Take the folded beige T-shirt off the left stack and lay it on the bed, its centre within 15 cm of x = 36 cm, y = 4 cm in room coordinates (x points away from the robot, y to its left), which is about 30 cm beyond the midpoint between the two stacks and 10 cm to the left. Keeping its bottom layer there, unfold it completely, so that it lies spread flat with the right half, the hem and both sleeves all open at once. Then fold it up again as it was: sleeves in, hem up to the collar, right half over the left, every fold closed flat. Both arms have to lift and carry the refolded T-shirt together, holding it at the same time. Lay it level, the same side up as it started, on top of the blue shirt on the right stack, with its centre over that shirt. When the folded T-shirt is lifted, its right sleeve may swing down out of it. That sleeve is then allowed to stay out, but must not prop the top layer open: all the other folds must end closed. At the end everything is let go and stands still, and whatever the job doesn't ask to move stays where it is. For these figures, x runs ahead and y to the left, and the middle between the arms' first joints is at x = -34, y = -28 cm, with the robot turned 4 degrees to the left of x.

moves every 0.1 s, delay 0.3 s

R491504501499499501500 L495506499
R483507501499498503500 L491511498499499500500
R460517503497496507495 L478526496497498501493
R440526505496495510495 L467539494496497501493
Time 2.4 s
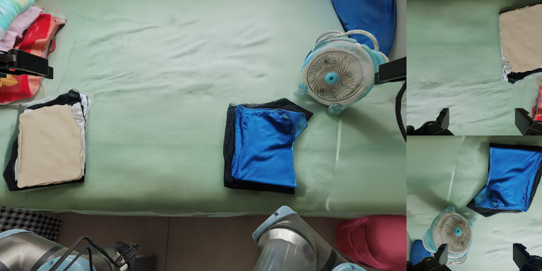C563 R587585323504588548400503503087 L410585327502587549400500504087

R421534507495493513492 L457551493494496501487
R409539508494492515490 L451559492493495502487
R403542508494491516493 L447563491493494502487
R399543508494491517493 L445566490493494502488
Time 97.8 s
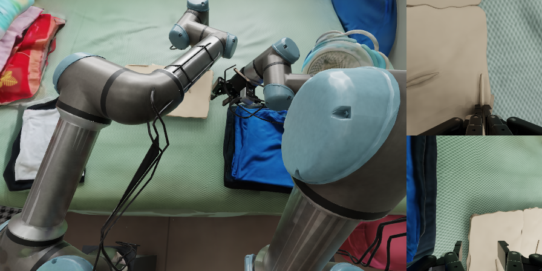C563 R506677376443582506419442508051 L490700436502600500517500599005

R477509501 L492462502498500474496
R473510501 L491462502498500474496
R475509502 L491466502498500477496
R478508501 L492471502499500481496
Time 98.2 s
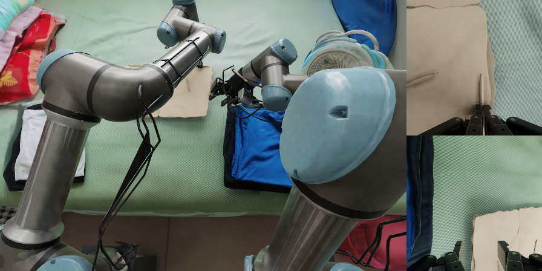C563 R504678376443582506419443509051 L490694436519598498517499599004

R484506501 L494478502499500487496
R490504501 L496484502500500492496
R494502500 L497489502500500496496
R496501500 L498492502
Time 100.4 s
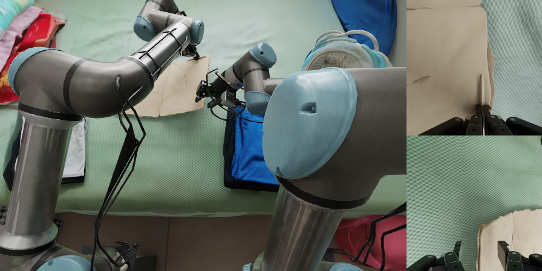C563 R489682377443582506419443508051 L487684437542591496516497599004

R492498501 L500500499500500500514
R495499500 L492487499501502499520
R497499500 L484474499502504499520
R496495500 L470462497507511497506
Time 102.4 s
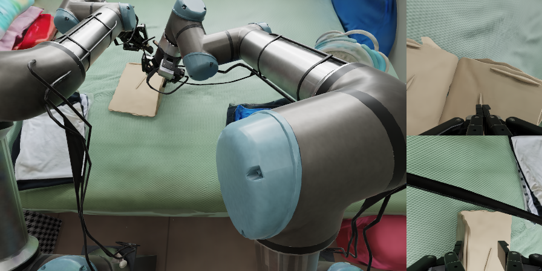C563 R449655382456590505411456510051 L441662424564577495576437514003

R440510505500500496505 L479503488504505499500
R472504502 L481505494502502496500
R501496499 L479508498501501494500
R529491499500500502500 L469519501499501488500
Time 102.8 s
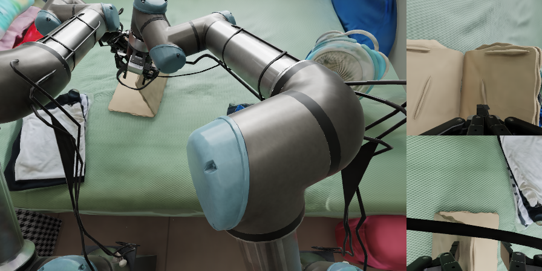C563 R429656384461592504409461510059 L429663419567574493574433494001

R548488501500500506500 L459531504498500482500
R553495508501500513495 L454542505498500478500
R552504515502500519495 L452550506498500475500
R543519523503500526490 L455557506498500475500
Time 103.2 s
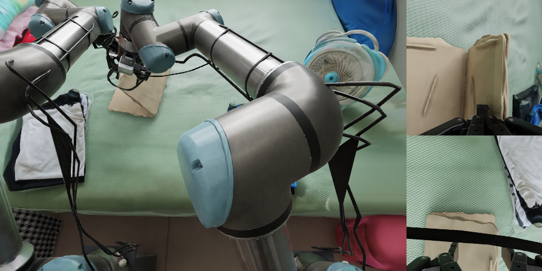C563 R428656384462592504408462510062 L425665418570571493571430492001

R536530530504500531490 L458562505498499476500
R530538535505500535489 L463563505498499482500
R527545537505500537490 L467564504499499489500
R525548538505500539490 L469553504500499498500
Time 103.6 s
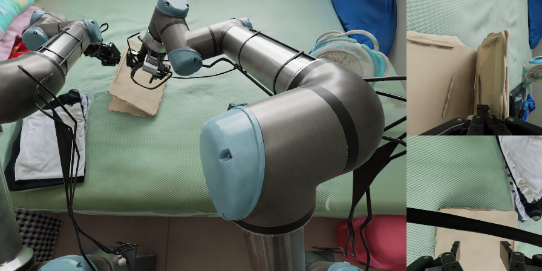C563 R439656387449586505414449509057 L414677419582556491556417494001

R525549538505500539490 L470543503501500506500
R522543533504500535493 L469529503501500511500
R520537528503500530493 L469519504502500513500
R515526519502500521500 L471507504501500511500
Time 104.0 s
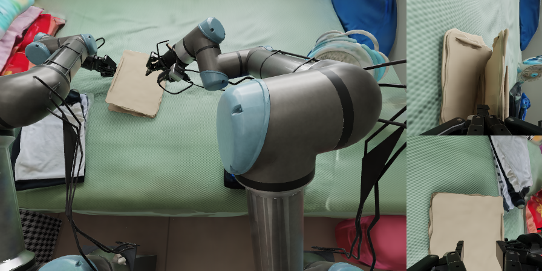C563 R446668397423564508437423507046 L405693420588547491547412495001

R510516512501500513500 L474498503501500507500
R506509507501500507500 L481494503501500504500
R503505503500500504500 L487494502
R502502502 L493496501
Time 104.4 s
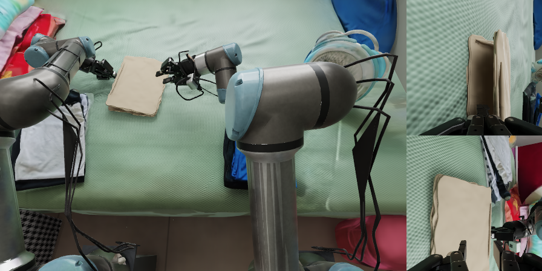C563 R450676404411544510456410505040 L399697421583555491555417494001

R502501501 L496498501
L497499500
L498499500
hold
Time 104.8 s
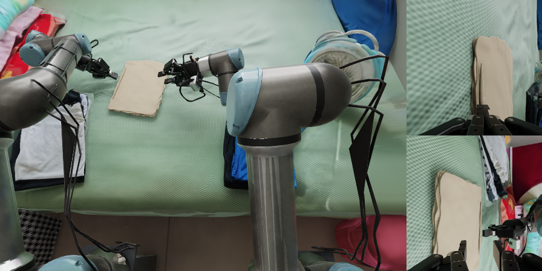C563 R451677404409541510459409505040 L396696421582557491556418494001

hold
hold
hold
hold
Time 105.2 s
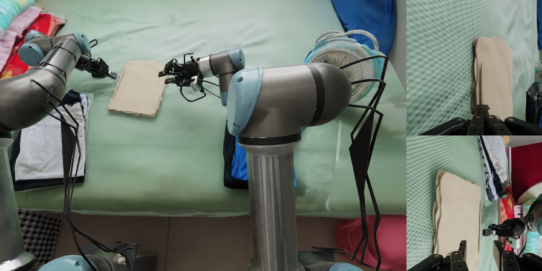C563 R451677405409541510460409505040 L395695421582557491556418493001

R496500499500501499500 L501499499501500508514
R493499498501502499500 L501497498502500515500
R493499498 L501494496503500528509
R493499498 L501490495505500538509
R496499499 L501488493506500546504
R497499499 L500487493507500550500
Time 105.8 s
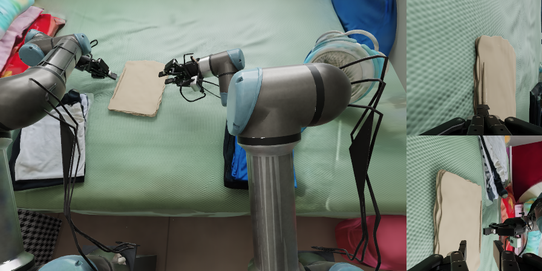C563 R451677404410541511459409505040 L395696421577563492563422493013

R498500499 L500486493507500552511
R498500499 L499485493507500552512
L501488494507500547509
L503491494506500541508
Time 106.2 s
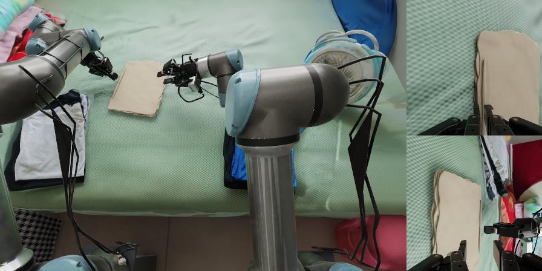C563 R450677404410542512459409505040 L396694419553585493584447490013

L507499495505500531505
L511505496504500522500
L512509497502500513500
L511510498501500507500
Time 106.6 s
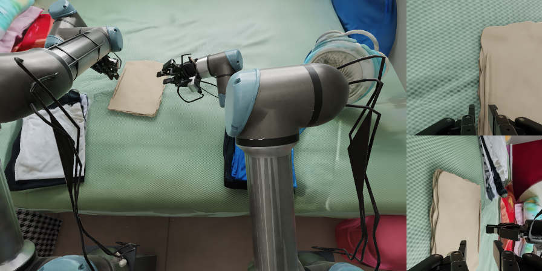C563 R450677404410541512459409505040 L396692417515599498598484488023

L509507499501500504500
L506504500
L504503500
L502501500
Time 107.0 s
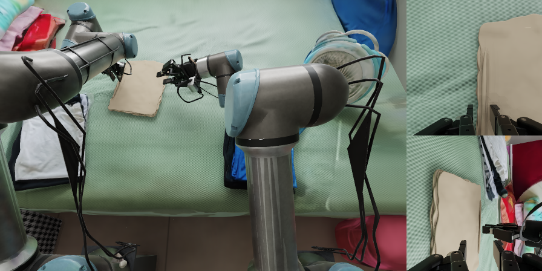C563 R449677404410541512459409505040 L398694416501600500599499488025

hold
hold
hold
hold
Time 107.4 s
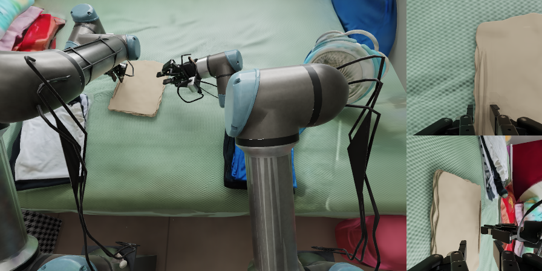C563 R449677404410542512459409505040 L399695416500600500599500488025

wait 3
L500500501
L499501501
L499502502
L499502503
L499503503
L498504503
L498506502
L498506502
L498506502
L498506502
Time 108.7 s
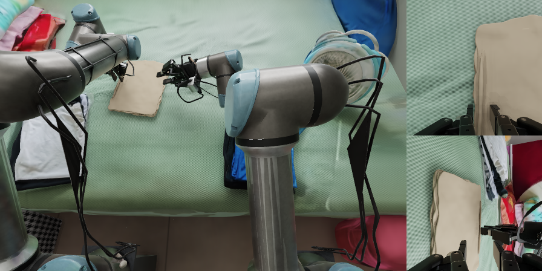C563 R449677404410541512459409505040 L399695417500600501599500488025

L498507501
L498507501
L499507500
L499507500
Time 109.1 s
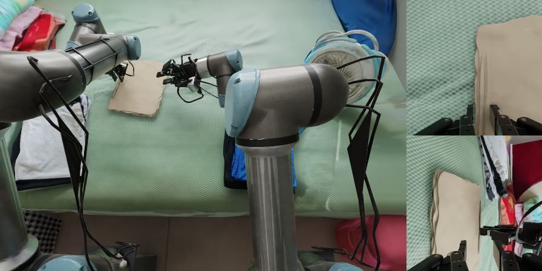C563 R449677404410541512459409505040 L399696417500600501599500488025

L499507500
L499507500
L499508499
L499508499
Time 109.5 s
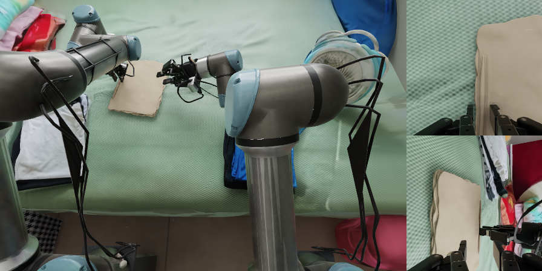C563 R449677404410541512459409505040 L399697418500600501599500488025

L499508499
L499508499
L499508499
L499508499
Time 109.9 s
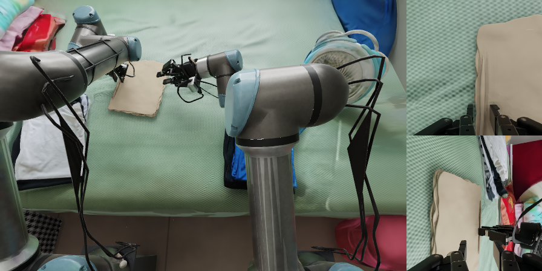C563 R449677404410541512459409505040 L399697418500600501599500488025

L499508499
L499508498
L500500500
hold
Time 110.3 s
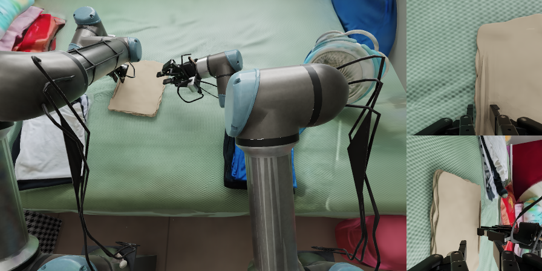C563 R449677404410541512459409505040 L399698418500600501599500488025

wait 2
L500500500500500500475
L500501501501500500475
L500502501501500500475
L500502501
L500503500500500500489
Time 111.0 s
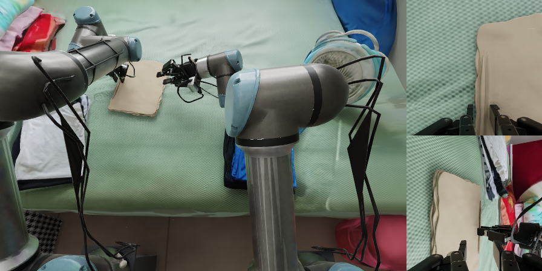C563 R449677404410541512459409505040 L399698418500600500599500488025

L500502499500500500494
L500502499500500500495
L500502499500500500495
L500502499
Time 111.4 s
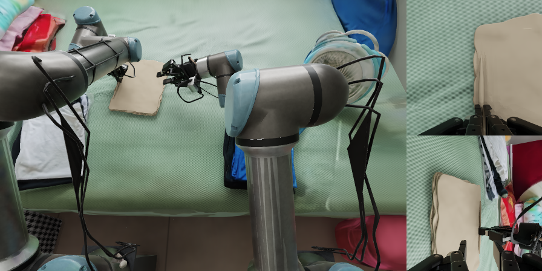C563 R449677404410541512459409505040 L399698418500600501599500488005

L500502499
L500502499
hold
R500500501 L499501499499500496496
R500500502 L499501499498500492496
R499499503 L498501499497500485496
R498499505 L497500499496500479496
R498500504 L496500499496500475496
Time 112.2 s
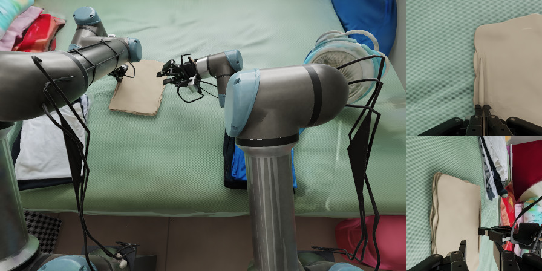C563 R449677404410541512459409505040 L399698418501600502599499488005

R499501503 L496500499496500473496
R499502501 L496500499496500472496
L496500499496500471496
L496501500497500474496
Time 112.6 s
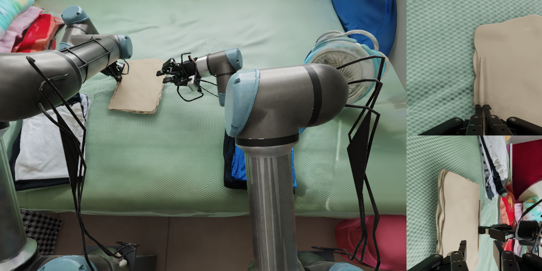C563 R449677405410541512459409505040 L399698418516599499598484488005

L496501500497500478496
L497501500498499484496
L498501500498499490496
L498501500499500495496
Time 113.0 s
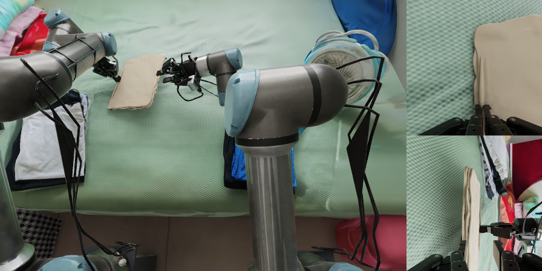C563 R449677405410541512459409505040 L398698418540591496591459489005

hold
hold
hold
hold
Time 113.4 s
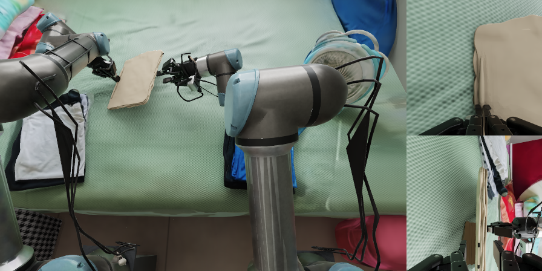C563 R449677405410541512459409505040 L397698419548588495587452489005

R494500501
R489501502499500499500
R481503503499500498500
R475506504
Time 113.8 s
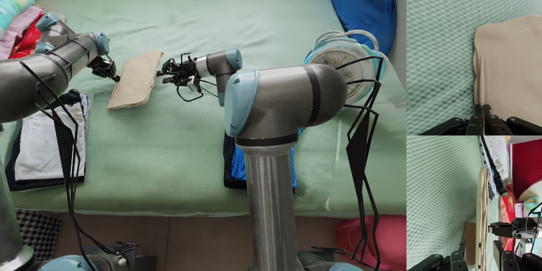C563 R449677405410541512459409505040 L397698419548588495587452489005

R471509504499500498493
R469512504500500498493
R472512504500500499490
R475512503500500499490
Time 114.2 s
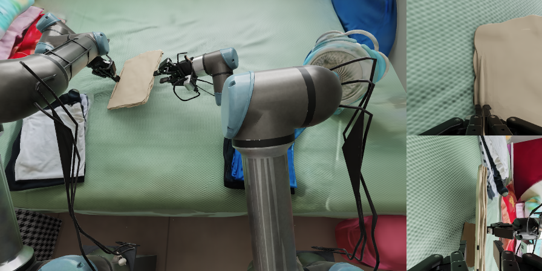C563 R444678406410543511458410506040 L397698419548588495587452489005

R483508502500500500466
R489505501500500500467
R494503501500500500470
R498501500500500500470
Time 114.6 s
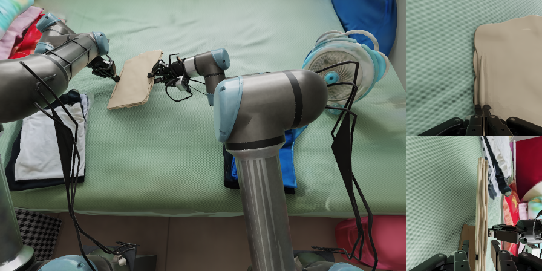C563 R438681407411544511457410506030 L397698419548588495587452489005

R499501500500500500485
R500501500500500500490
R500501500500500500490
R500501500500500500491
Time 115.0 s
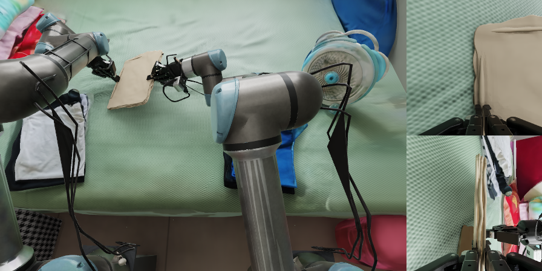C563 R436681407411544511457410505009 L397698419548588495587452489005

R502496499 L502496498
R504492498 L504491497
R509478495 L510478494
R515465492 L515465491
R521448490 L521448490
R526437488 L526436488
R529430485 L529429486
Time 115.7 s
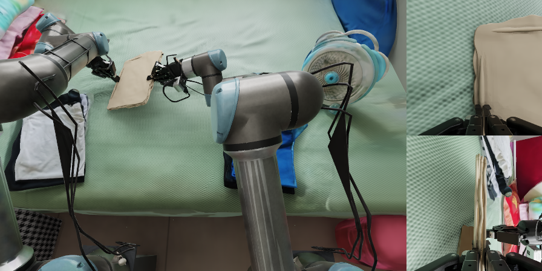C563 R437679406411544511457410506008 L398696417548588494587452490005

R531426484 L531425484
R536427481 L536426481
R540429478 L540428479
R547435474 L547434475
